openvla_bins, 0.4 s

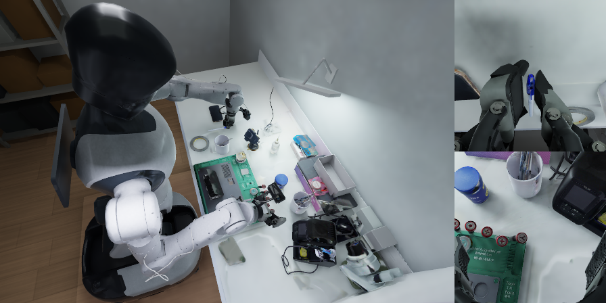R 195 227 906, 75 4 66, 41 75 -52, 121. L 4 -152 1388, -16 58 80, 16 81 -56, 6. Camera 1085, 1 -58 -82

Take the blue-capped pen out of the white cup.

128 128 128 128 128 128 255 129 134 135 125 126 128 0
